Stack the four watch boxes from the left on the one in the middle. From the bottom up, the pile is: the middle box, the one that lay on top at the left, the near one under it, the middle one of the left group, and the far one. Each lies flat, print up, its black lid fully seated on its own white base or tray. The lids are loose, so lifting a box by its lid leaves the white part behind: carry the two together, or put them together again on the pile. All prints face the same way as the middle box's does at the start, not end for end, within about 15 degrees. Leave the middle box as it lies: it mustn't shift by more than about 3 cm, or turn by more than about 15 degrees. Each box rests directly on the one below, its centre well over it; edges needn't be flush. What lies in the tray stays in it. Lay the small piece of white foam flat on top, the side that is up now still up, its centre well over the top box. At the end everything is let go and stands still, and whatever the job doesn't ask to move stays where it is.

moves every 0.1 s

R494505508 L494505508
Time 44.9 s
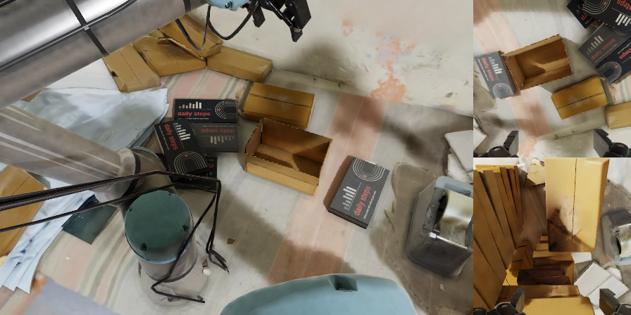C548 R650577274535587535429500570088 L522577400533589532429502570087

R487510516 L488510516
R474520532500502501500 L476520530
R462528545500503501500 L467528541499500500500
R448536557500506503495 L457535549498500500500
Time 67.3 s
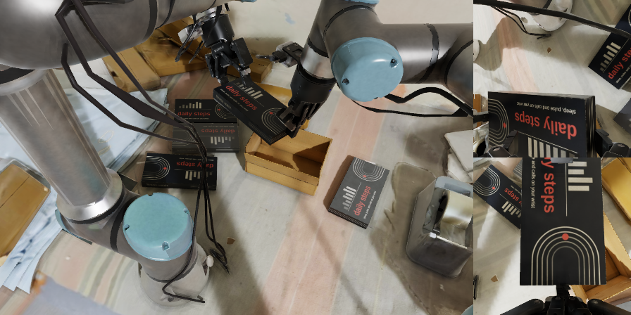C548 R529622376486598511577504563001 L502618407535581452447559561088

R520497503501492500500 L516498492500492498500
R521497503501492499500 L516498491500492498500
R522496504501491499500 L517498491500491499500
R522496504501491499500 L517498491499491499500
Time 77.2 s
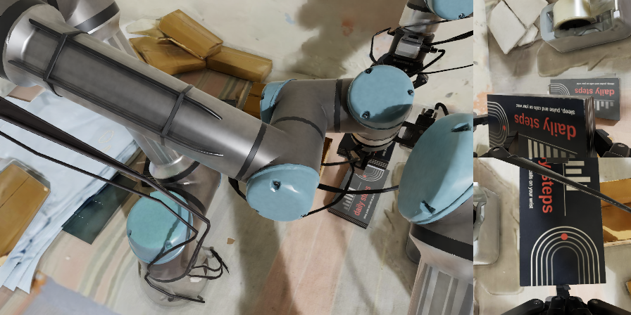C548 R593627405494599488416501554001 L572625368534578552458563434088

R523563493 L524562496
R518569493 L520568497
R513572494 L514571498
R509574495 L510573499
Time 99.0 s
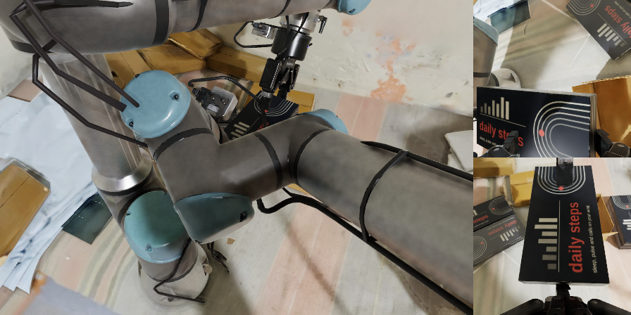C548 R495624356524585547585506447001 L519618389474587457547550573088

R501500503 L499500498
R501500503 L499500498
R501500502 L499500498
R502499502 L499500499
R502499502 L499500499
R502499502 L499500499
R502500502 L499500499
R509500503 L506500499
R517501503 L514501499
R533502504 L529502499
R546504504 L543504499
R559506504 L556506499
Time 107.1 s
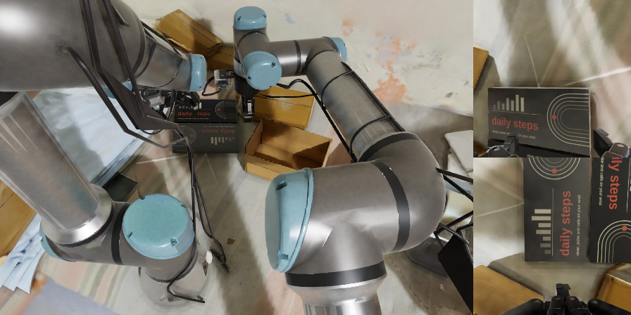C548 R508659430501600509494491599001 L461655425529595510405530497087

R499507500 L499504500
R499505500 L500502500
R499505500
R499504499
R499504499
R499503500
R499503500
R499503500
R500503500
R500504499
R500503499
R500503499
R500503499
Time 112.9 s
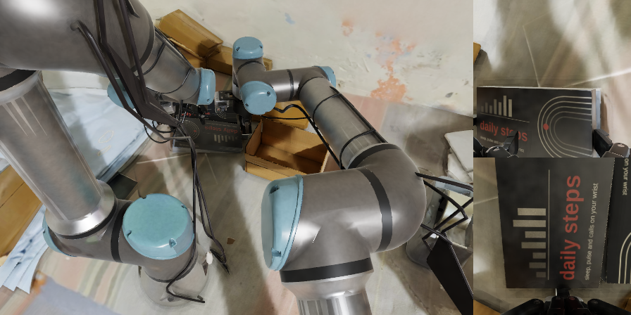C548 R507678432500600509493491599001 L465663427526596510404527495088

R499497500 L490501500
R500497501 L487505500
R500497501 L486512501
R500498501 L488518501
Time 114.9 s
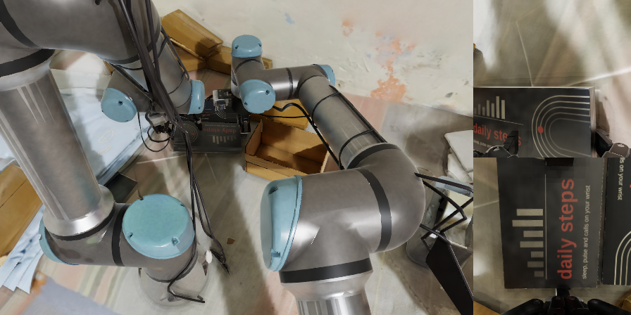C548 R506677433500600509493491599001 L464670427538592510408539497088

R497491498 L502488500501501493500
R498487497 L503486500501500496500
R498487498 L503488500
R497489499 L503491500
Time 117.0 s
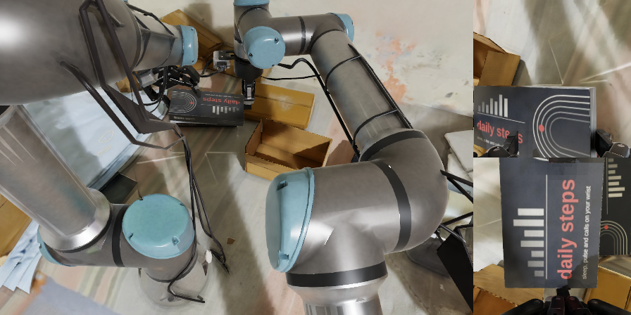C548 R509644428501600508502492600001 L467638427543590507410543505088

R522453456499528499500 L531452496499529498500
R523459453499530499500 L534457496498531498500
R521462452499531499500 L536461496498532498500
R520464452498532500500 L537463495498532498500
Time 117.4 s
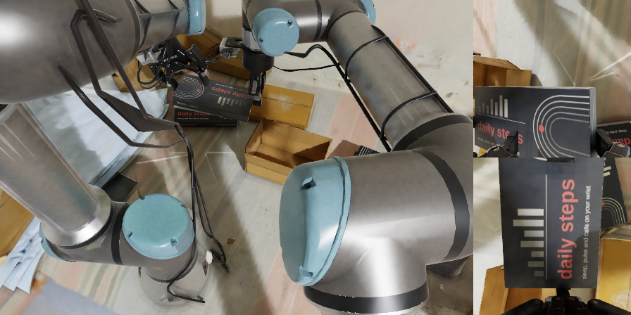C548 R515634417504600507526493596001 L474628426544590495414544527088

R516470459499528500500 L533470495498528498500
R512476465499523500500 L529476496498523498500
R509481471499519500500 L525481496498520498500
R507484475499517500500 L522484496498517498500
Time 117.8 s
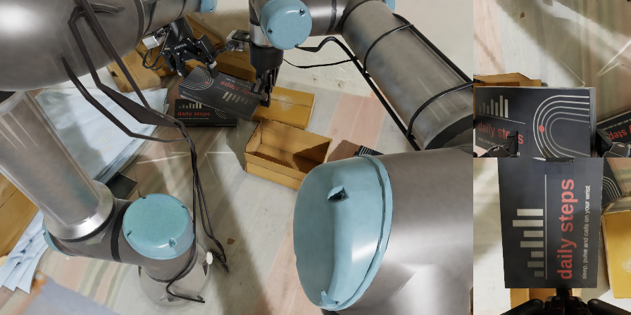C548 R518628408506600504546493589001 L480622425542589484422545543088

R505488480499514500500 L519487497498514498500
R504490480500514501500 L519490496499514499500
R504492480500514501500 L520492496499514499500
R504494479500515502500 L521493496499515499500
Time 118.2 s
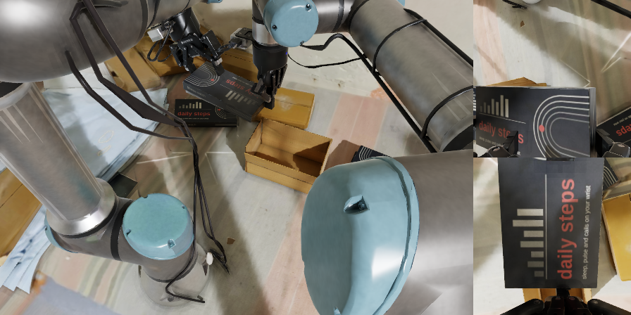C548 R520625404506600503555494583001 L484619425541589479427546551088

R504494480501515502500 L520494496498515499500
R503495479501515503500 L521496495498516499500
R503496479502516503500 L522497495498517499500
R503497478503517504500 L523498494498518499500
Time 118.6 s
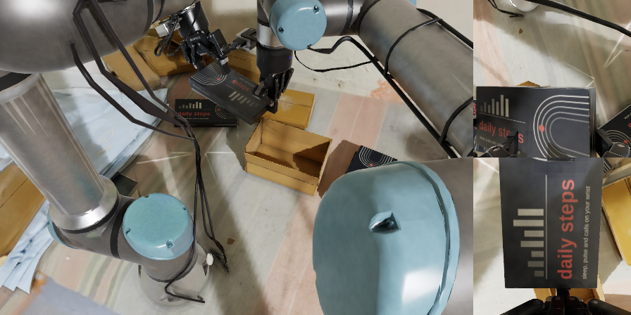C548 R521624398505600502566495575001 L489618424538588473435546561088

R503498481503515504500 L521498495498516499500
R503498481504515505500 L521498494498516500500
R502499481505516505500 L522498494498516500500
R502499481506516506500 L523499493498517500500
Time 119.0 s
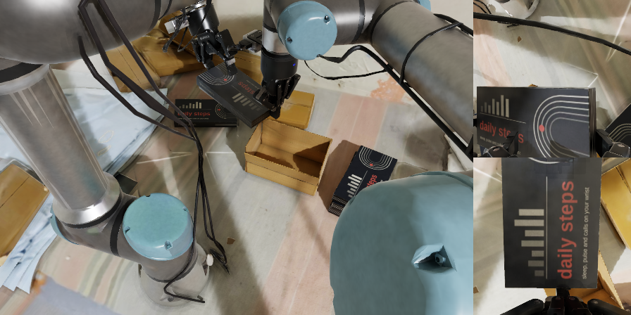C548 R522624393502600505576495565001 L494618423534588467444547568088

R502499484505514505500 L519499494499514500500
R501499484506514505500 L520499494499514500500
R501499484506514505500 L521499493499515500500
R501499483507516506500 L522500493498516500500
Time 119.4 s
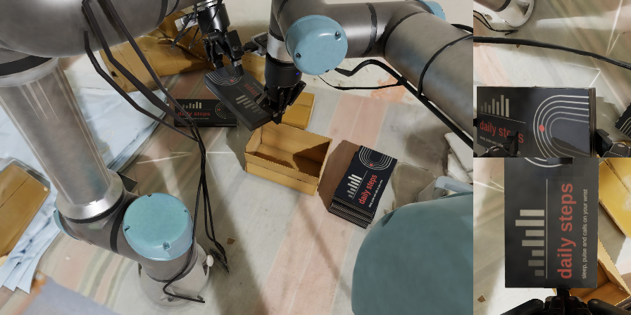C548 R523624388499600509583496555001 L498618422529588462453547574088

R501499487506513505500 L519500494498513500500
R501499487507514505500 L519500493498514500500
R501499487508514505500 L520500492498514500500
R501499486509515505500 L521499492498515500500
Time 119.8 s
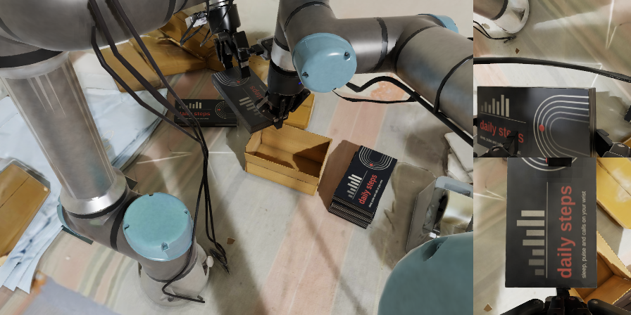C548 R523624385497599514589496545001 L503618421524588458462548579088

R500499489508512504500 L518499493499513500500
R500499489509513504500 L518499492499513500500
R500499489509513504500 L519500491499514500500
R500499488510515504500 L521500491498515500500
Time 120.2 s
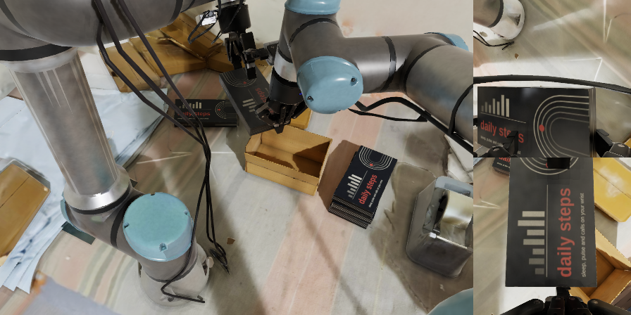C548 R523624381496598521594497534001 L507618419519588456471548583088

R500498490509512504500 L517500492498513500500
R499498490509513504500 L518500491498513501500
R499498490510513503500 L519500491498514501500
R499498489510515503500 L520500490498515501500
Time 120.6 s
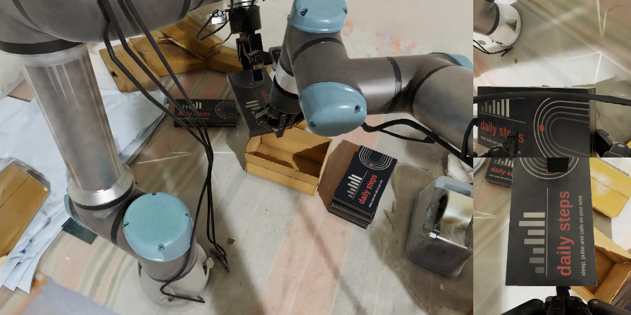C548 R523624378496596529597497524001 L512618418514587453481549585088

R499498491509513502500 L517500491498513501500
R499498491509513502500 L518499490498513500500
R499498491509513502500 L519499490498514500500
R499498491510514502500 L520499489498515501500
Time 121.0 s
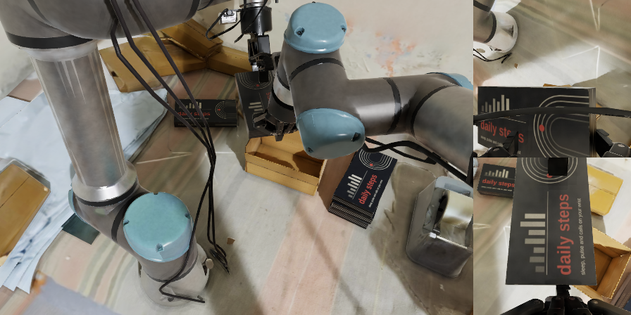C548 R522624376498593536599498513001 L516618416508587451490549586088

R500498492509513502500 L518500490499513501500
R500498493509514501500 L518500489499513501500
R500498493508514501500 L519500489499514501500
R500498493508515501500 L520500488498515501500
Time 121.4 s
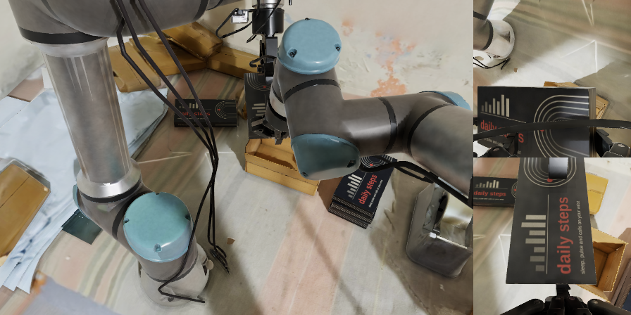C548 R522625373501591542600498501001 L520618414502587451500549587088

R500498493508514501500 L518499489498514501500
R499498494507514500500 L518499488498514501500
R500498494507515500500 L519499488499514500500
R500498494507515499500 L519499487499515500500
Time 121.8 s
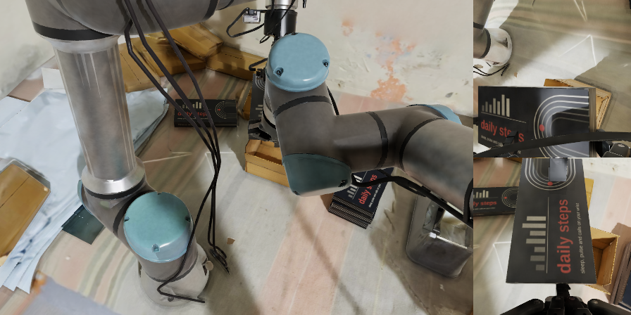C548 R522625371506588546599499489001 L525618412495587450510550586088

R500498494506515499500 L519499488499514500500
R500498495506515499500 L519499487499515500500
R500498495505515499500 L519499487499515501500
R500498496504515499500 L518500487499515501500
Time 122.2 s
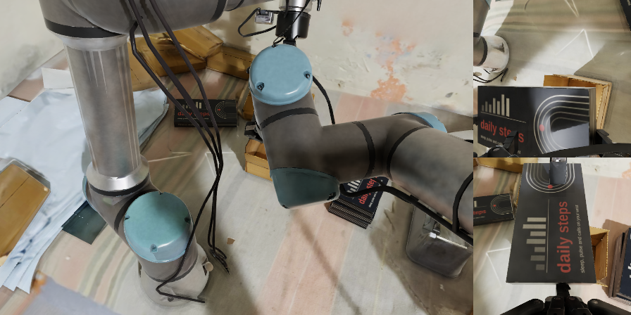C548 R521624370513586549597499477001 L530618409489587451521550584088

R500499496503515499500 L518500487499514501500
R501500497502512500500 L515500489499512500500
R501499498502511500500 L513499490499511500500
R501499499501510500500 L512499490499510500500
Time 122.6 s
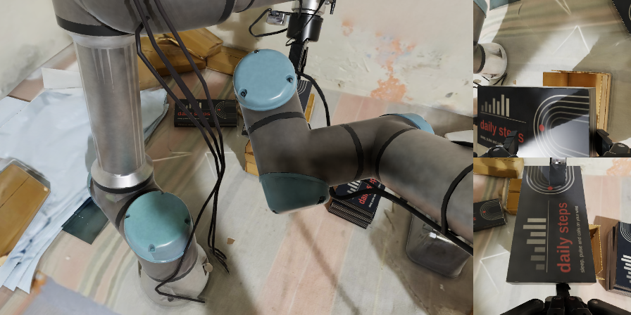C548 R521624369518585549594499467001 L534618407484587452530550581088

R501499500501510500500 L511499491499510500500
R501499500501510500500 L511499491499509501500
R501499500500509499500 L510499491499508501500
R502499500500508499500 L509499491499508501500
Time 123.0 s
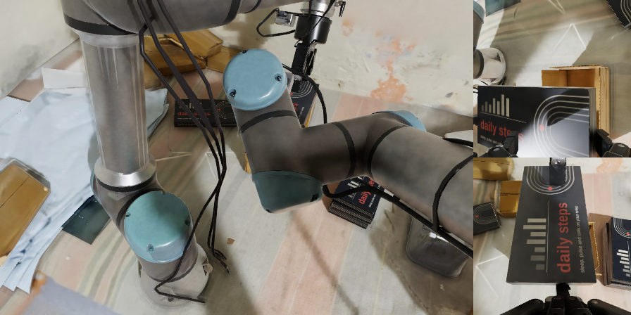C548 R521624368522585547591499460001 L536618405480586454536550579088

R502499500500507499500 L508500492499507501500
R502499501501507500500 L507500493499506500500
R502499501501506500500 L505500494499505500500
R502499501501505500500 L505499494500505500500
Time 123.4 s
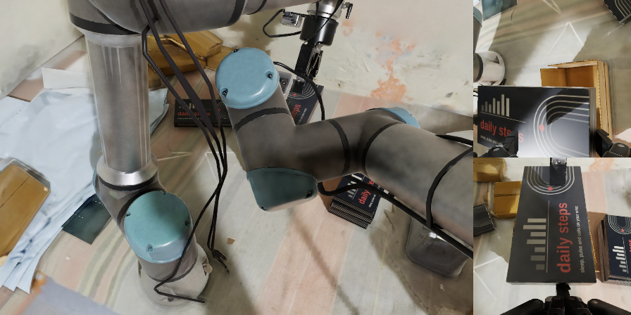C548 R521624368524585546589499455001 L538618404478586455540550577088

R502499501501505500500 L504499494500505501500
R502499501500505500500 L504499494500504501500
R502499502500504500500 L504499495499504501500
R502499502500504499500 L503499495499503501500
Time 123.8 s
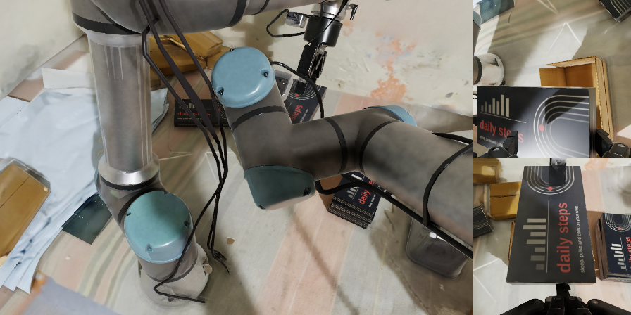C548 R521624367526585545588499452001 L540618403476587456543550575088

R502499502500504499500 L503499495499503501500
R502499502501503499500 L502499495499503500500
R502499502501503500500 L502499496499503500500
R502499502501503500500 L502500496499503500500
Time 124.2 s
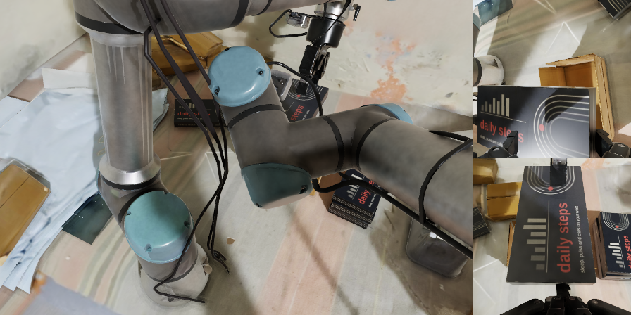C548 R521624367527585545586499450001 L541618403475587456545550574088

R502499502501503500500 L502500496499503501500
R502499502500504500500 L502500496499503501500
R502499501500504499500 L502499496
R502499501500504499500 L502499496499503501500
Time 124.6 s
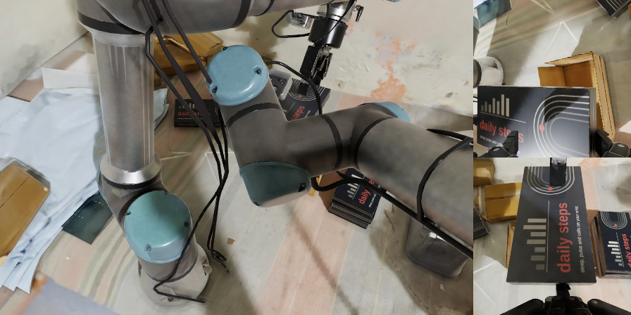C548 R521624367528585544585499448001 L541618402474587457546550573088

R502500501500503499500 L502499495
R502500502 L502499496
R502500502 L501499497
R502499502 L500499497
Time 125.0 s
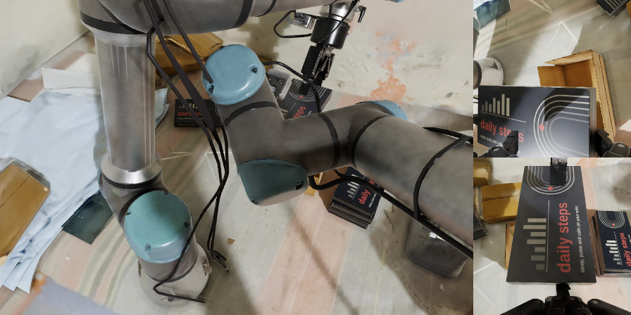C548 R521624367529585543584499446001 L542618402474586457547550572088

R502499502 L499499497
R503499502 L499500498
R503499502 L499500498
R503499502 L499500498
R503499502 L499500498
R502499502 L499499498
R502499502 L499499498
R502499502 L499499498
R503499502 L499499498
R503499502 L499499498
R510500500 L506501496
R517501499 L513501494
R531504496 L527504491
R543505493 L539506488
